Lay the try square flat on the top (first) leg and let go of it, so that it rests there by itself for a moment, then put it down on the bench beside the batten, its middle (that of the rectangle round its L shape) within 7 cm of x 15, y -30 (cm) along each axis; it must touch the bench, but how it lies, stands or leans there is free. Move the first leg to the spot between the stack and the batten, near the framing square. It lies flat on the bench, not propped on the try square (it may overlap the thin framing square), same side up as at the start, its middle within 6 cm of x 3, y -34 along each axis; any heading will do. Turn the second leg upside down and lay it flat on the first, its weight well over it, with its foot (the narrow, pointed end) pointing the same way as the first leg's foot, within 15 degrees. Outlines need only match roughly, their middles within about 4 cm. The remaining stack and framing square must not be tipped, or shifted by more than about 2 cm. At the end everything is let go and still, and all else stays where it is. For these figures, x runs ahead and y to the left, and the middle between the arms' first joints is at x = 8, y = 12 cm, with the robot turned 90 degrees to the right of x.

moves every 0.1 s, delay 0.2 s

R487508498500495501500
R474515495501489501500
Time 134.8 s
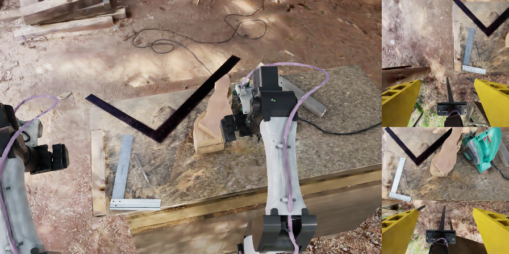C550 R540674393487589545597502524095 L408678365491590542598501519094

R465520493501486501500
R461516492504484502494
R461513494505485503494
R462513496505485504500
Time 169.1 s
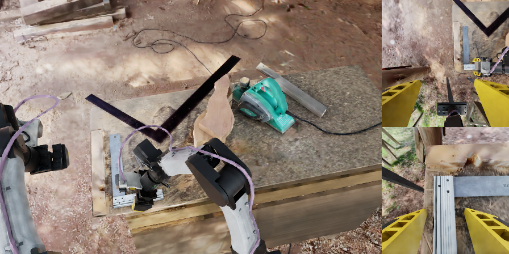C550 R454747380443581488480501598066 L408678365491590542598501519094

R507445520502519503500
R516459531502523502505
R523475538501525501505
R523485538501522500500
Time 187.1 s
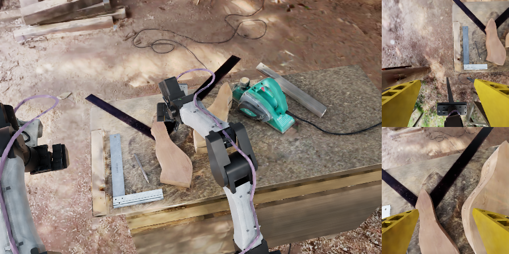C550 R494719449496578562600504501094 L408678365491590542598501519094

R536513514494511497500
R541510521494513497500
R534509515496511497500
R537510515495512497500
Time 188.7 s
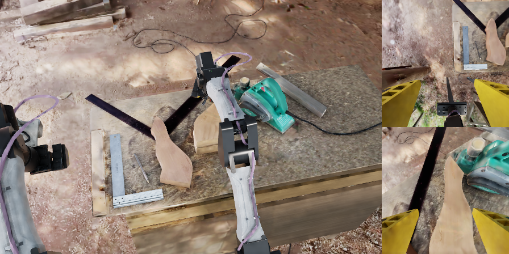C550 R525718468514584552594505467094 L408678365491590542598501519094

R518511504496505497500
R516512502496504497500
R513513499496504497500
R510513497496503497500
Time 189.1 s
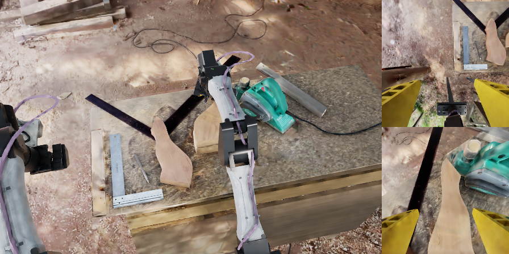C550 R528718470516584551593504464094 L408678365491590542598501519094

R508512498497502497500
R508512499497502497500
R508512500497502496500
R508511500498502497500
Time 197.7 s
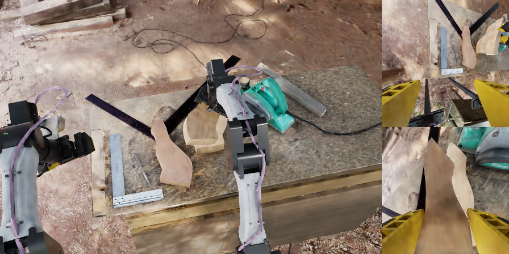C550 R523721459490586549588531463074 L424687379523586546592466518094

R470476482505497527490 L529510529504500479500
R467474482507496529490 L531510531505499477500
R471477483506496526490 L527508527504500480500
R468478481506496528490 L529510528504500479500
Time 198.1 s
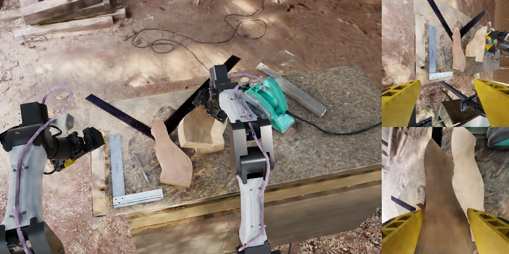C550 R518722453475583550581546463074 L431692385537580548584450519094

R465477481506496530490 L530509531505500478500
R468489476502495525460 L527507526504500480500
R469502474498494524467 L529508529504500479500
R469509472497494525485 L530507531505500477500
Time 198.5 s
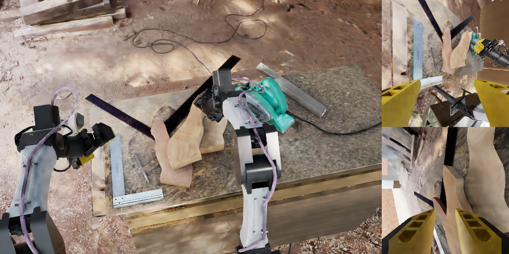C550 R512714450458571557568566468025 L439696393550571550573435518094

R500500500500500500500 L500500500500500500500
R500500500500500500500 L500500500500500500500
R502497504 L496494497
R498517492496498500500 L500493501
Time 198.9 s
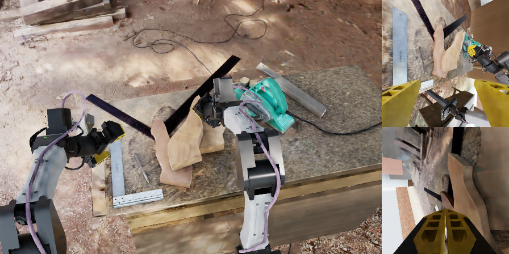C550 R509711447450562560559575471000 L445701398559564550564426519094

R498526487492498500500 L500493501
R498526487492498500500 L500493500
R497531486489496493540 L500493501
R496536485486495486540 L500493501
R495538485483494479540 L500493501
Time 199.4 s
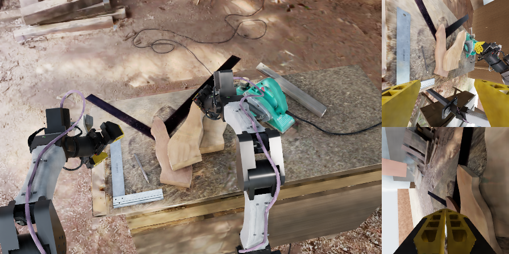C550 R509707450451560563560576474007 L444701397558565549565427520094

R494538487483494476540 L500493501
R496540485482494473540 L500494501
R500544482480494472529 L500496501
R503545481479495471513 L499497501
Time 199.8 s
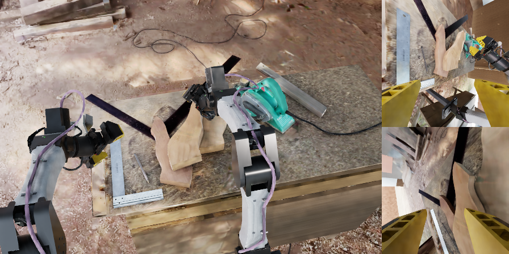C550 R507710450460571558572563472073 L445700397558564550565426519094

R504545480479495471505 L499498501
R505544478479495471500
R506542478479495470500
R506540478479495472500
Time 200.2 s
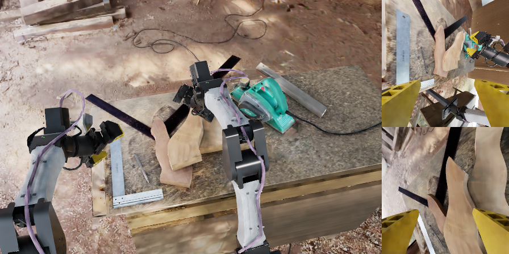C550 R504715450477584549586541470094 L445699397558564551565426519094

R508538478480496474500
R510536477481497476500
R510534477482497478500
R509532478483497479500
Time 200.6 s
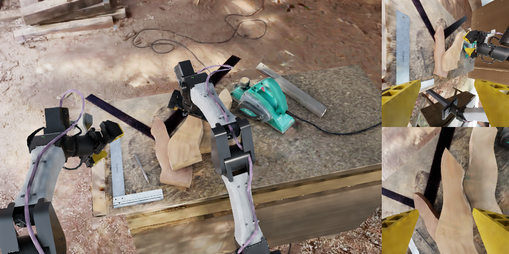C550 R503719449495592540594517471094 L444699397558564551565426518094

R508531479483497479500
R508528480484498482500
R509526480486498486500
R510523480487499490500
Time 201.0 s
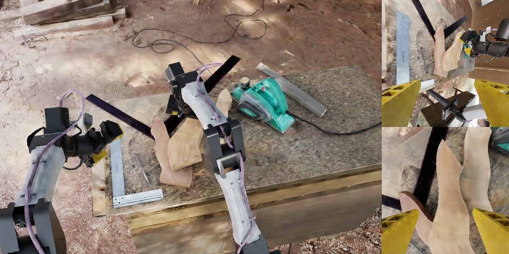C550 R502723448509594534596500473094 L444699397558564551565426518094

R510520482489500492500
R508520484489500494500
R507519485490500495500
R505518487491499496500
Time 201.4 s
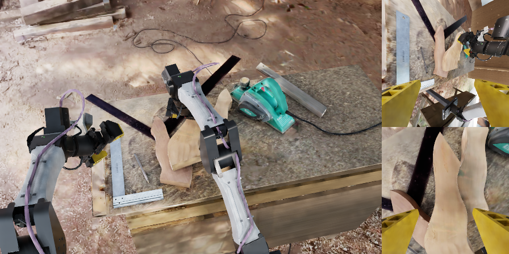C550 R503724447515594530596493473094 L444699397558564551565426518094

R503513491494499497500
R502508494496499498500
R501505496
R500504497
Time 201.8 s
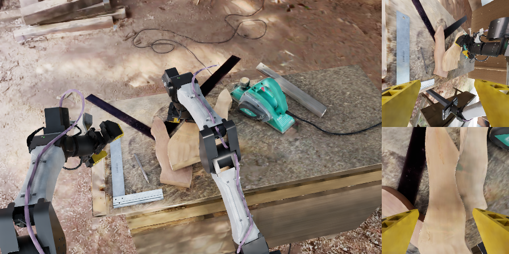C550 R504727445518595525596489474094 L444699397558564551565426518094

R500503498
R499503499
hold
hold
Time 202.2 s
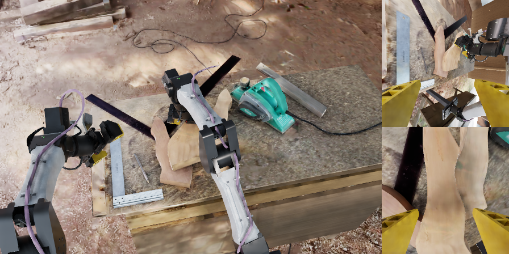C550 R504728444519596523596487475094 L444699397558564551565426518094

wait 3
R501504504502501500500
R502508506504502501500
R502510508505503501500
R500501510506502502500
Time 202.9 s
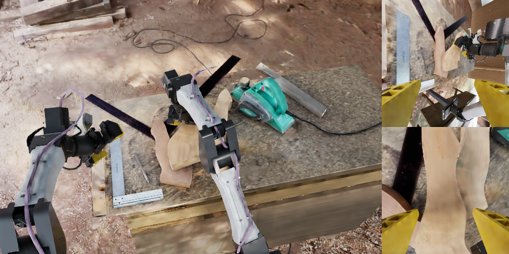C550 R505730443519596522596486475094 L444699397558564551565426518094

R500490514509503503500
R501489514509503502500
R502492512508503502500
R502492512508503502500
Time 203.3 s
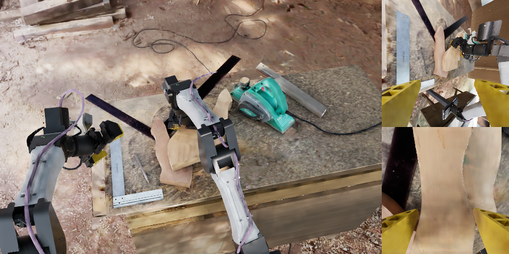C550 R505736444520595522596485475094 L444699397558564551565426518094

R502491512509504503500
R501488511508503503500
R500484510508503503500
R500479510508503503500
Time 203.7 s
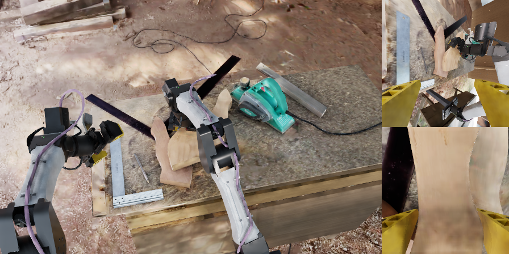C550 R505740445521595524595485474094 L444699397558564551565426518094

R500479509507503503500
R501479507506502503500
R501480507506502503500
R500480507506502503500
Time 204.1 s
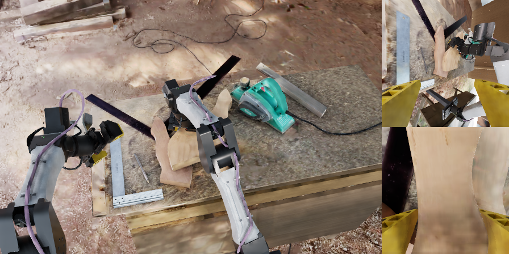C550 R505740445521595525595486473094 L444699397558564551565426518094

R500482505505502502500
R500486504504501502500
R501493503
R501498502
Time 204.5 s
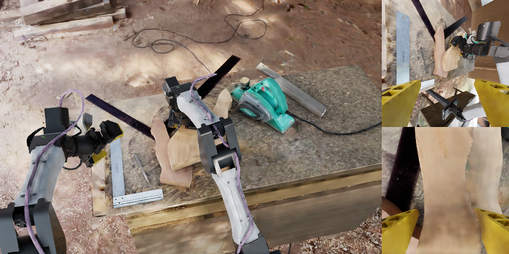C550 R504735446519594529595489471094 L444699397558564551565426518094

R501502501
R501503500
R500503499
R500503499
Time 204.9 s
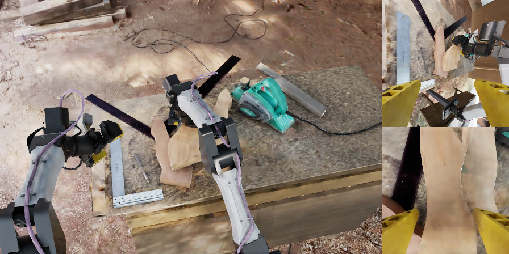C550 R504734447519593530595490471094 L444699397558564551565426518094

R500502499
R500502499
R500503499
R500502499
R500503499
R500503499499500499460
R500502499499500499460
R498502499499500500460
R498502499499500500460
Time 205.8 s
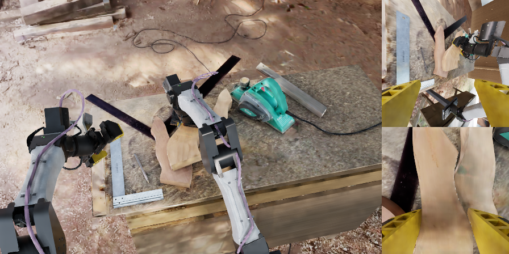C550 R505734447520593530595490471076 L444699397558564551565426518094

R498502499499499500460
R498502499
R499487499
R499472499
R499472501
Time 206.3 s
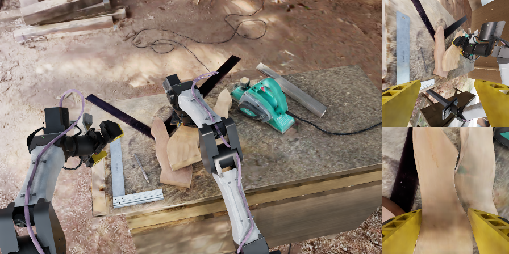C550 R505734447520593530595490471076 L444699397558564551565426518094

R499477501
R501489498
R501496497
R500496498
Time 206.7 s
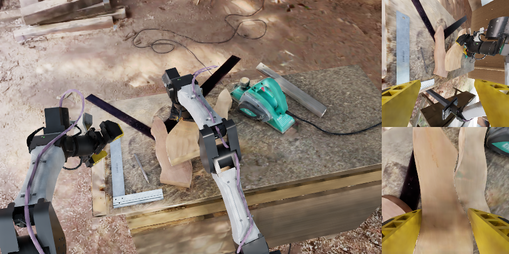C550 R505728448519593531595490471076 L444699397558564551565426518094

R499496500
R498496501
R499495502
R499496502
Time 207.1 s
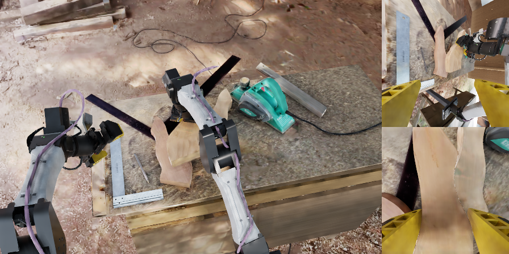C550 R505728447520594528595489471076 L444699397558564551565426518094

R499495502
R499496501
R499497501
R500498501
hold
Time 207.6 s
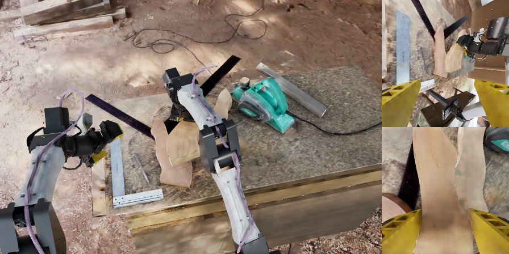C550 R505728447520594529595489471076 L444699397558564551565426518094

hold
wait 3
R498490497500500506490
R495480495500499512490
R492476492500499520490
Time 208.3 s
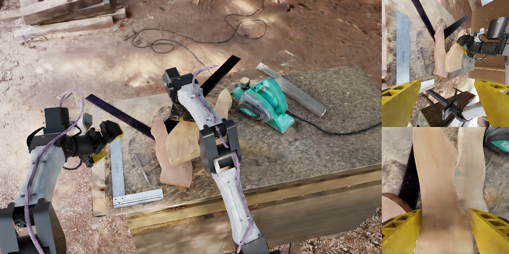C550 R505727447519594529595490471076 L444699397558564551565426518094

R492471491501499525490
R493469491502499529490
R490471494504498531490
R486477496504498532490
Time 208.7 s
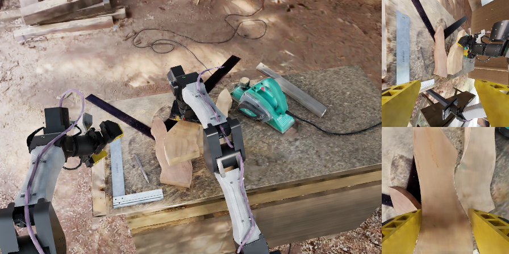C550 R504724444501597525596506471076 L444699397558564551565426518094

R482482496504497533490
R479483496504496534490
R477481496505496535490
R475477495506497536490
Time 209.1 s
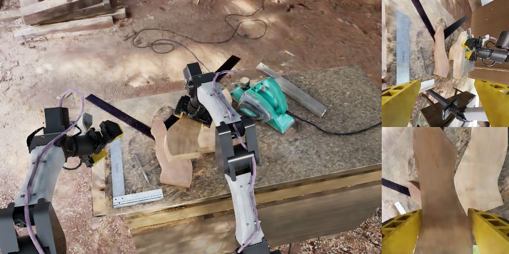C550 R504722442480595525592527470076 L444699397558564551565426518094

R474473495506497537490
R472471494506497538490
R471470493506497539490
R471470491506497539490 L511505510501499492500
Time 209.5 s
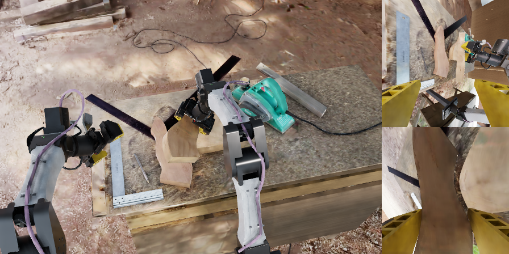C550 R502723438456587524582550470076 L444699397558564551565426518094

R470469489506496539490 L522509520503499485500
R474468494506496532490 L521511518502499486500
R474466493507496532490 L526518521501499482500
R474464491507496534490 L529520527501498479500
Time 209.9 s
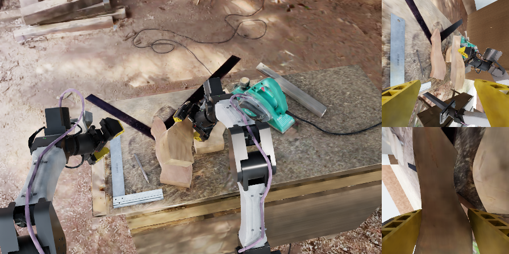C550 R497724434433570524563571469076 L447699401562557554559421515094

R479467490506496529490 L524519522500498482500
R479466489506495531490 L527518525501498480500
R479464489507494533490 L528514528503498478500
R482465489507494529490 L523512523503498482500
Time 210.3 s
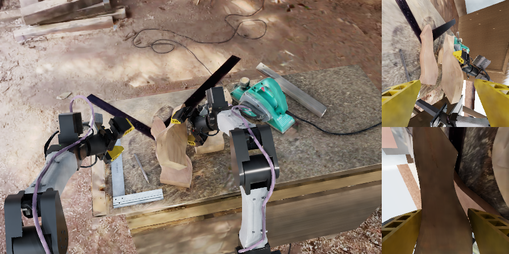C550 R493723431423558526550581468076 L454703406569546556546413515094

R483464489507493529490 L524514522502499482500
R484462491508494528490 L522510520503498482500
R485463489508493528490 L522510521504498483500
R489466489508493522490 L518511513502499487500
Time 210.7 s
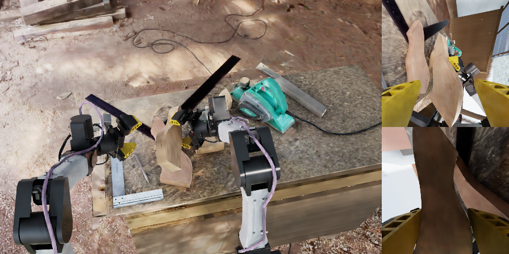C550 R489723430413542527532589467076 L460706413574532559530406513094

R489466489508492520490 L514509511501498489500
R491470489508492518490 L512507509501498490500
R491476487507493517490 L512511509501498490500
R492481486506493515490 L511516508499498491500
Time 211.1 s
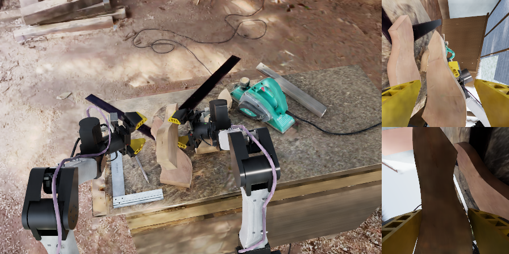C550 R487719429408527529517594469076 L465707418577520560518402510094

R493485487505493513490 L509517507498498492500
R494488488505493512490 L508515507498497493500
R494492488504493511490 L508514506498497494500
R495494487503494510490 L508515507498497494500
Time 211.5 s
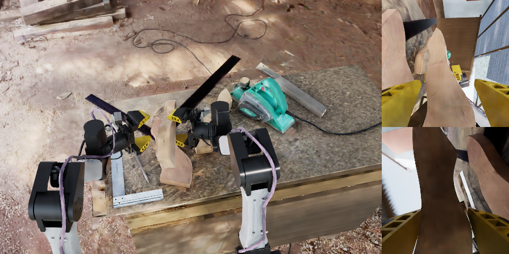C550 R486715428405515529507596472076 L469708421579512560509401507094

R496495487503494509490 L506514506498497495500
R496494488503494507490 L504513504498497497500
R496494489504494505490 L502511503498498498500
R497496489504495504490 L502510502
